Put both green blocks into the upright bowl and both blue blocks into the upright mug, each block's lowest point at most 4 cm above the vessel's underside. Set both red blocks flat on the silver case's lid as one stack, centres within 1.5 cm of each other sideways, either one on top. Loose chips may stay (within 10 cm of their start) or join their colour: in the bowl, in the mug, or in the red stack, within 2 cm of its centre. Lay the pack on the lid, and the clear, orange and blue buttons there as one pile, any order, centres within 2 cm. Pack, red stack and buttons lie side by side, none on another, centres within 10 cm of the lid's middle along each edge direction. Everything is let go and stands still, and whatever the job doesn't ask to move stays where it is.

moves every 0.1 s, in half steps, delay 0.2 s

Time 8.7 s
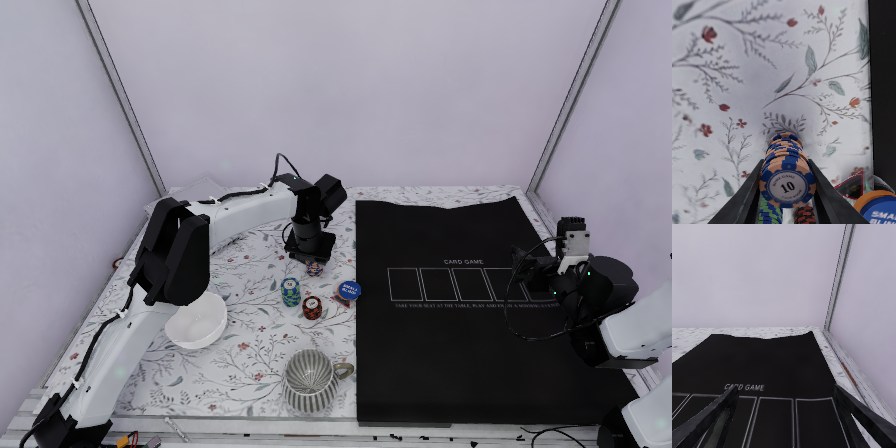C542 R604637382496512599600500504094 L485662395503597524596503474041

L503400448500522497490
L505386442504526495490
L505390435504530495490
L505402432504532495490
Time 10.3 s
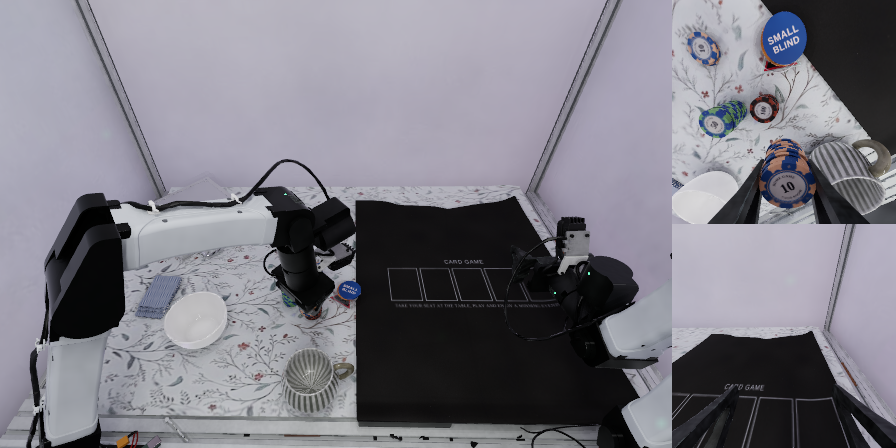C542 R604637382496512599600500504094 L486647349506599512564505423041

L515464422500540490490
L512468425500538490490
L510470445500528490490
L510468455500524490490
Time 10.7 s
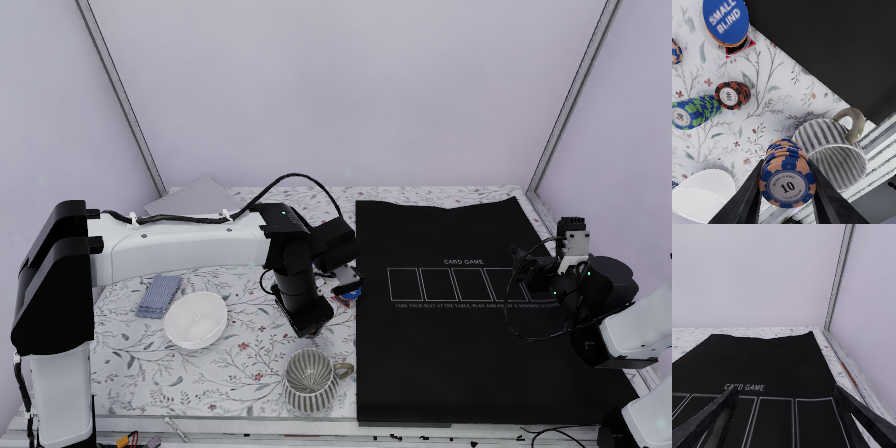C542 R604637382496512599600500504094 L487647337507599509551504414041

L510468465501520488490
L509470464500520490490
L507470463500518490490
L509468467500516490490
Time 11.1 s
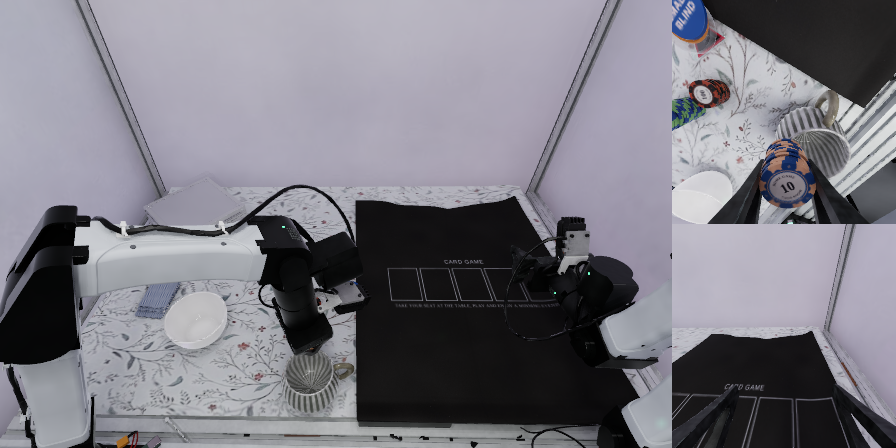C542 R604637382496512599600500504094 L487647331508599508542504409041

L507468473500514490490
L508470476500514490490
L506470477500514490490
L505470476500514490490
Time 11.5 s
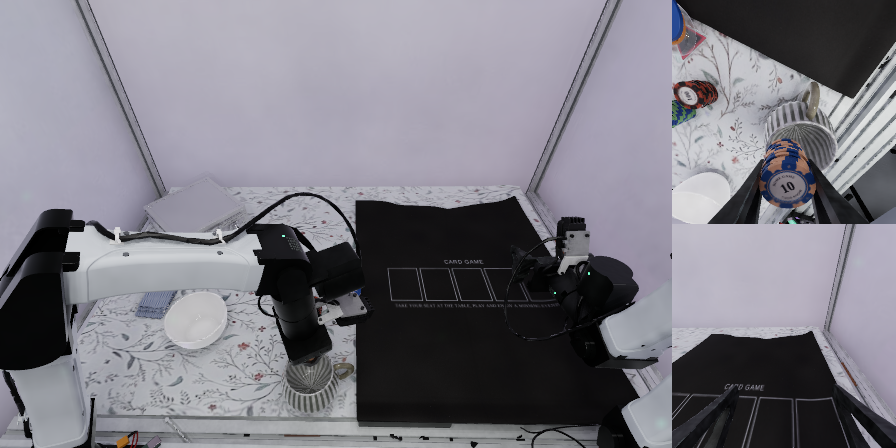C542 R604637382496512599600500504094 L488647327508599507537503407041

L505470479500512490490
L506470485500508490490
L507470490500506490490
L506470495500504490490
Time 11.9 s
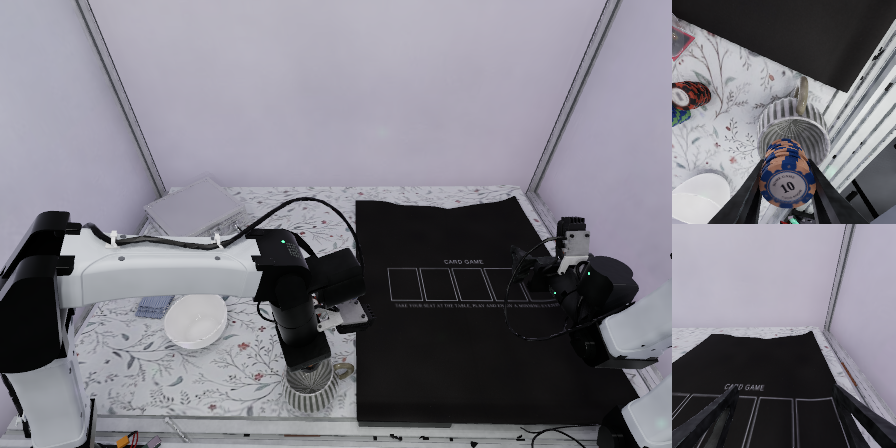C542 R604637382496512599600500504094 L487647325508599506534503406041

L506470495500504490490
L506470495500504490490
L506472495500504490490
L505480496500504493490
L504490498
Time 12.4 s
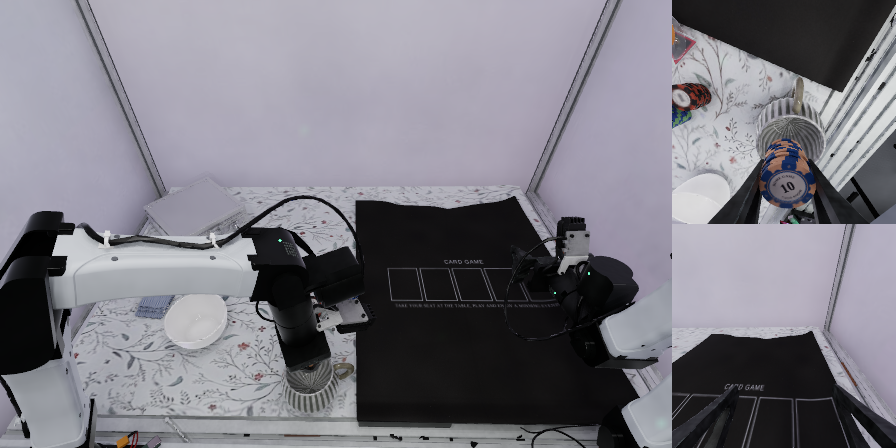C542 R604637382496512599600500504094 L488644324511599506533502406041

hold
hold
hold
hold
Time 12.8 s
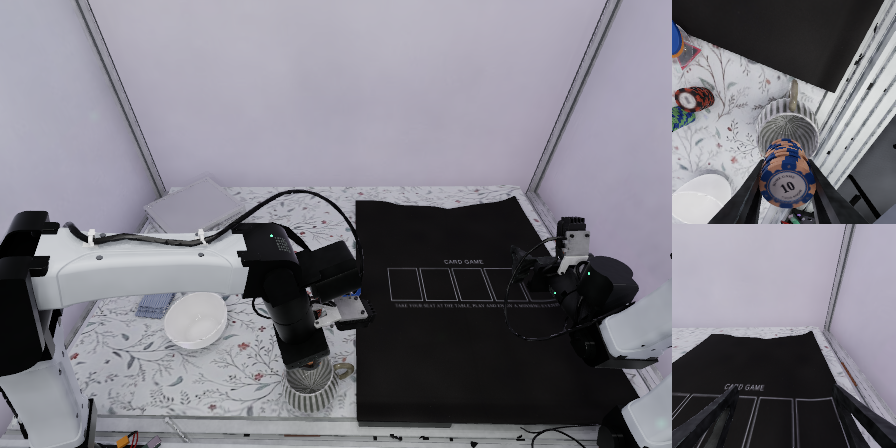C542 R604637382496512599600500504094 L488642324513599506532502405041

L500524497
L497546490
L497546490
L498552496
L508544503
L510546507
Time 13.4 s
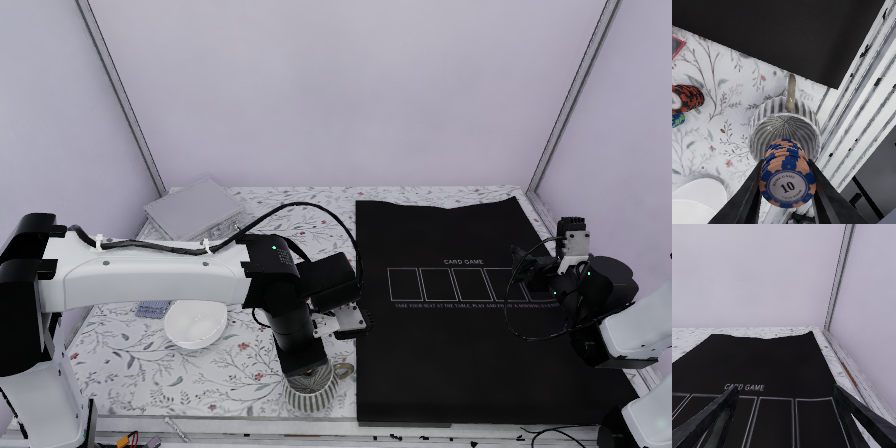C542 R604637382496512599600500504094 L487647322512599505531501405041

L506550505
L504548505
L502546504
L500544503
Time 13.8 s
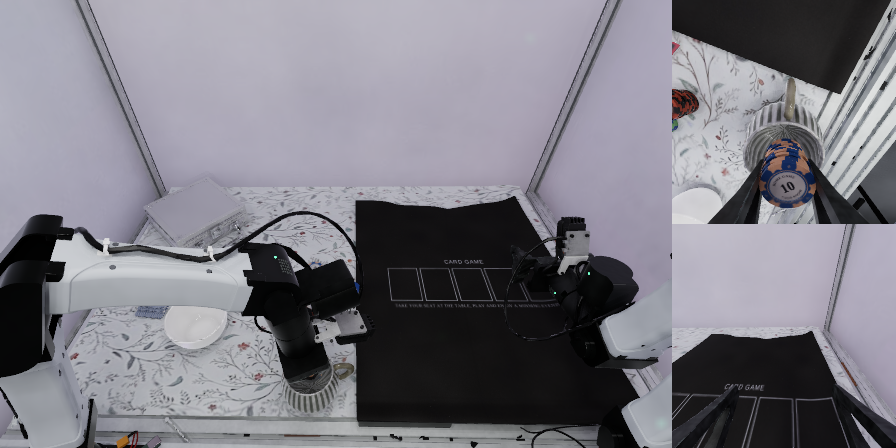C542 R604637382496512599600500504094 L489651323514599506531502405041

L499544504
L499544504
L498542503
L496536502
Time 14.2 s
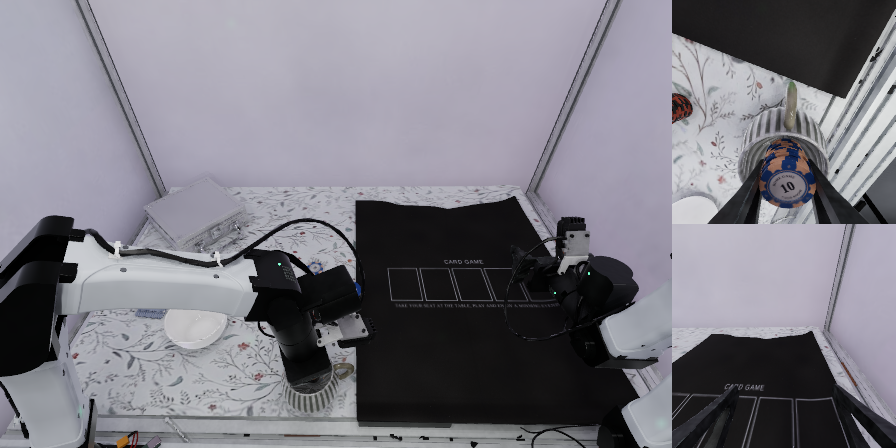C542 R604637382496512599600500504094 L489654323515599507531502405041

L494530501
L494526501
L492526501499496504490
L492526501498496506490
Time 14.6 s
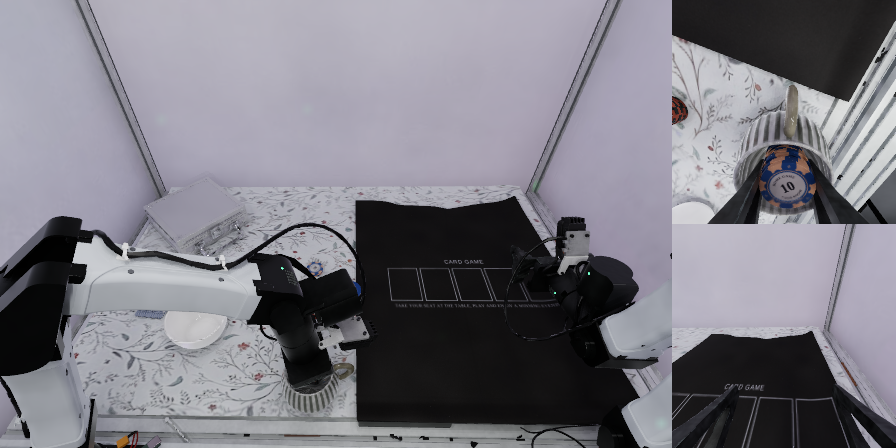C542 R604637382496512599600500504094 L490655323515599507531502405041

L492526501498496506490
L492520501498496506490
L494514501
L496504502
